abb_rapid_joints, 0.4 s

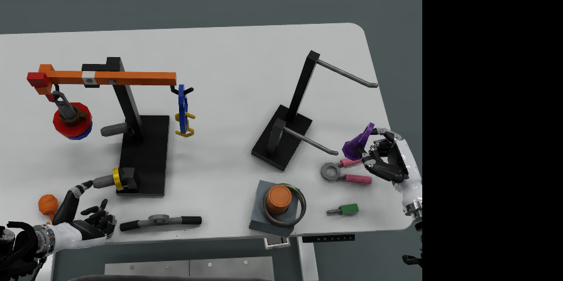R joints -8 -44 71 69 -48 8 34, 411 -371 168, 53 75 40, 82 -57 -2, 23, tips -67 115 186, -76 164 204, -73 119 151, -92 124 140, -112 128 130. L joints -37 50 -12 -103 -88 22 -7, 367 178 79, 96 -15 -23, -26 -23 -94, 64, tips 48 101 185, 50 197 193, 53 127 144, 74 131 135, 95 135 126. Camera 82 -48 894, 44 -3 -90, -7 -100 0
T_ROB_R: MoveAbsJ [-7.7,-44.1,70.7,69.0,-47.8,7.9,34.3], vmax, fine, tool0;
T_ROB_R: g_MoveTo 23.4;
T_ROB_R: Set_thumb [-67.2,115.0,185.5];
T_ROB_R: Set_index [-75.6,163.7,203.9];
T_ROB_R: Set_middle [-72.6,119.0,151.0];
T_ROB_R: Set_ring [-92.1,123.8,140.1];
T_ROB_R: Set_little [-111.7,128.4,129.9];
T_ROB_L: MoveAbsJ [-36.7,49.8,-12.3,-103.4,-87.9,22.2,-7.1], vmax, fine, tool0;
T_ROB_L: g_MoveTo 64.1;
T_ROB_L: Set_thumb [47.8,101.1,184.7];
T_ROB_L: Set_index [49.9,196.9,192.8];
T_ROB_L: Set_middle [53.1,126.6,143.5];
T_ROB_L: Set_ring [74.0,130.9,134.8];
T_ROB_L: Set_little [94.5,134.5,126.3];

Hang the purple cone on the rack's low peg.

T_ROB_R: MoveAbsJ [-11.3,-34.1,69.7,68.6,-55.7,1.8,38.0], vmax, fine, tool0;
T_ROB_R: g_MoveTo 0.0;
T_ROB_R: Set_index [-75.6,163.3,203.8];
T_ROB_L: MoveAbsJ [-23.0,57.6,-15.9,-93.9,-108.4,10.3,18.9], vmax, fine, tool0;
T_ROB_L: g_MoveTo 58.3;
T_ROB_L: Set_index [50.0,196.5,193.0];
